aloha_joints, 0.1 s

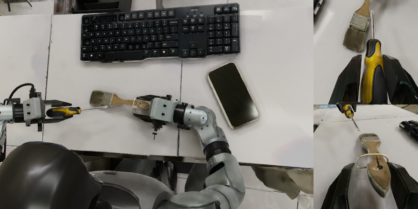R joints -22 -13 32 37 10 -34 53, 189 43 29, 13 98 -15, 99 -14 -5, 37. L joints -4 71 -19 27 -40 -34 -77, 168 229 60, 11 -81 -58, -99 -16 3, 25. Camera 146 -200 848, 6 23 -97, 5 -97 -23
[-0.068, 1.246, -0.335, 0.477, -0.691, -0.592, -1.346, 0.31, -0.390, -0.225, 0.564, 0.641, 0.183, -0.596, 0.933, 0.45]

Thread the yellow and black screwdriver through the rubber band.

[-0.137, 1.235, -0.363, 0.438, -0.638, -0.584, -1.359, 0.15, -0.390, -0.225, 0.564, 0.641, 0.183, -0.596, 0.933, 0.40]
